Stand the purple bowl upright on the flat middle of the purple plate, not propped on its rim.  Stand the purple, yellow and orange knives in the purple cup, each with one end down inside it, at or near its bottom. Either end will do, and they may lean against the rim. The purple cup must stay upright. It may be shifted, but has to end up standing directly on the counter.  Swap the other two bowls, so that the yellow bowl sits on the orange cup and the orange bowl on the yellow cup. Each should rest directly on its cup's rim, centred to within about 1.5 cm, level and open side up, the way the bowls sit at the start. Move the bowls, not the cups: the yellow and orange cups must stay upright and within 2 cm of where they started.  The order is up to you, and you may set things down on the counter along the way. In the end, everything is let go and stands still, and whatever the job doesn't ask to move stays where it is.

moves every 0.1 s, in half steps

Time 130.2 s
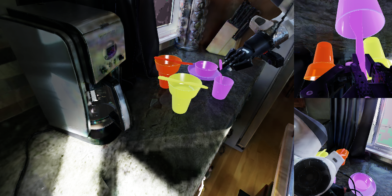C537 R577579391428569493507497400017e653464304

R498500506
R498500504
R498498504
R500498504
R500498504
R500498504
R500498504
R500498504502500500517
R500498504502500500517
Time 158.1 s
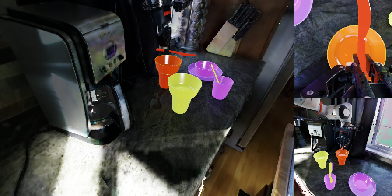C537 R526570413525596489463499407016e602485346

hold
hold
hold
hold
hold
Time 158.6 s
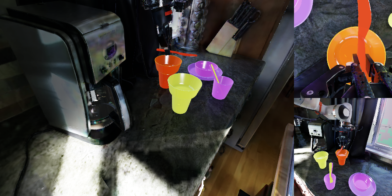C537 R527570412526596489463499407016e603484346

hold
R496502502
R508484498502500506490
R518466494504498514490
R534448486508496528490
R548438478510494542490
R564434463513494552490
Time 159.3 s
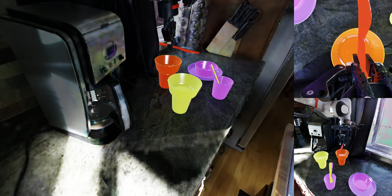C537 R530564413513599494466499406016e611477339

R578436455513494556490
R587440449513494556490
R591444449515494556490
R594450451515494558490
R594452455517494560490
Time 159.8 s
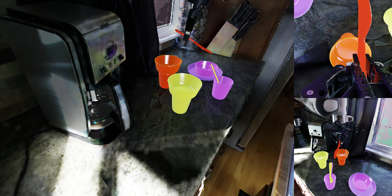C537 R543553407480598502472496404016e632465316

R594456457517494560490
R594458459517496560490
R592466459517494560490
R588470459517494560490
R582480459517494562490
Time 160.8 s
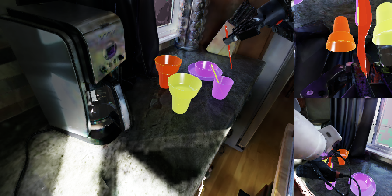C537 R575552395424564512483498401016e669471286

R516526490506498526490
R506530500504500516490
R498546508502502510490
R496556514502502508490
R494558518502504506490
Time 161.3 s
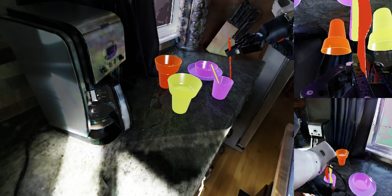C537 R578561391419558512485499401016e675473287

R496556522
R496548526e475476562
R496540528e471478558
R498532530
R498524530
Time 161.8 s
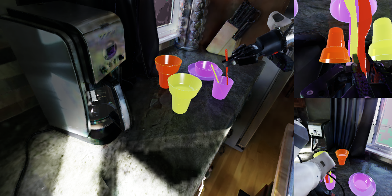C537 R578571390419557512485499401016e673470295

R496518532
R496514532
R496512532
R496512534
R496510534
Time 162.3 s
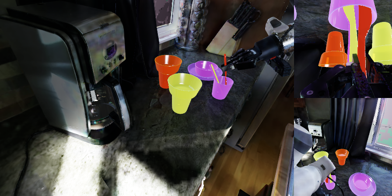C537 R577575390419557512485499401016e672469298

R496506534
R498500536
R498496536
R498492538
R496492538
R496492536
R496492536
R496492536
R496492536
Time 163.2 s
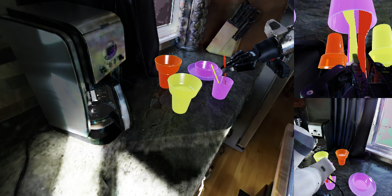C537 R577576390419557512485499401016e671469300

R496492536
R498494532
R498498522
R500500512
R500500504
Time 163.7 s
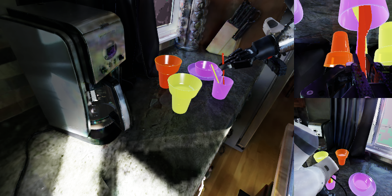C537 R577576394419557513483499401016e670468302

hold
hold
hold
R500498502500500502518
R500498502500500502518
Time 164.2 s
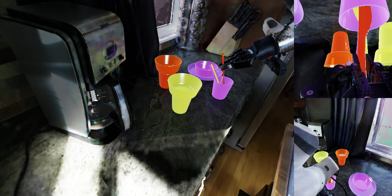C537 R577576394419557514483499401020e670468302

R500498500500500502518
R500496500500500500510
R518476496
R536454492
R530430490500500488500
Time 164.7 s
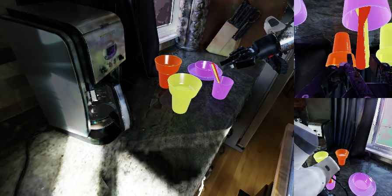C537 R579574395420558514483500401034e670469300

R516410486500502480500
R476422480500504470500
R444444481500506462500
R442470485500506464500
R434492495500508460500
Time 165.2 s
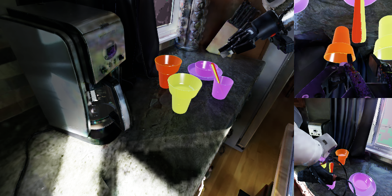C537 R572561393431570516483505402034e666469289

R434504505500510456500
R440512511500510458500
R432516515500512456500
R426518519500512454500
R432516521500512456500
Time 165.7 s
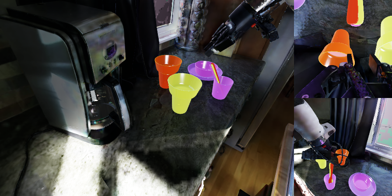C537 R557561392450584520481512402034e653466290

R428516521500512456500
R424516521498512456500
R434514519496512458500
R430514519496512456500
R426512519498512456500
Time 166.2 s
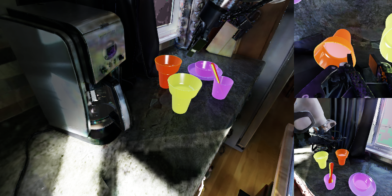C537 R542562393472593523482518403034e637464297

R434512519498512458500
R434514521498514460500
R442516523498514464500
R450516524498514466500
R458514524500512472500
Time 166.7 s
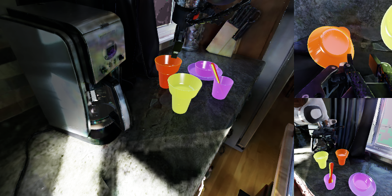C537 R528563393493597524484522404034e627465311

R476510522500510478500
R488514520500510484500
R500516518500510486500
R504518516502510488500
R506518514502508488500
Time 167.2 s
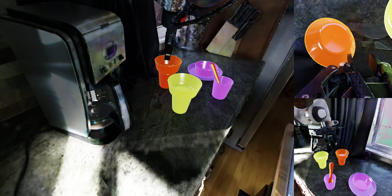C537 R523567395499597522484522404034e622466321

R508518512504508490500
R508516510504508490500
R508516508504508490500
R508510508504508490500
R510506506504508490500
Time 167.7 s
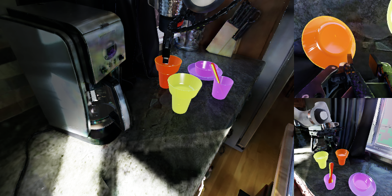C537 R522570395500597522484522404034e621467324

R512502506504508492500
R514498506504506492500
R516496506504506492500
R516496506504506492500
R516496506504506492500
R518498506504506492500
R518498506504506492500
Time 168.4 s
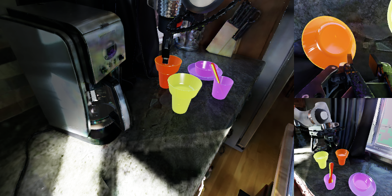C537 R522570396502597523483523404034e620468325

R514498506502506494500
R512498506502506494500
R512498506502506494500
R510498504502504496500
R510500504502504496500
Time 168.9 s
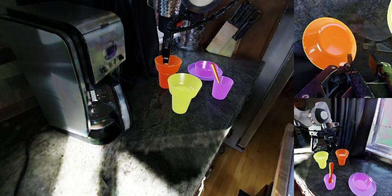C537 R523570396502597523483523404034e620468325

R510500504504504496500
R510500504504504496500
R510500504504504496500
R510500504502504496500
R510500504502504496500
R510500504
R510500504
R508500504
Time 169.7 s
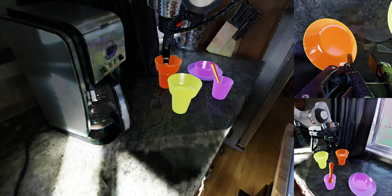C537 R523570396503597523482523404034e620468325

R506498502
R506498502
R506498502
R506498504
R506520508
R506540514
R508554516
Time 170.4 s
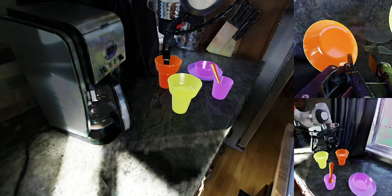C537 R524572396505597523482524404034e620468326

R506560518
R504552516
R502542516
R502530512
R502524510
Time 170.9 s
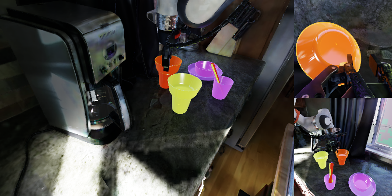C537 R524580399506597522482523404034e618470332

R502518508
R502516506
R504512504
R504512504
R504508504504502502466
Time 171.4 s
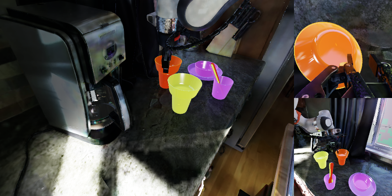C537 R524582399506597522482523404033e618471333

R504506504504502502466
R502504502504500502469
R502504502504500502479
R502488502504500502488
R504474504
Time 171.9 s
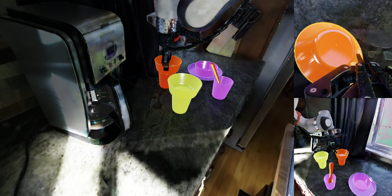C537 R524582399506597523482523404004e618471333

R504450504
R506428504
R508436500
R512452494
R514472492
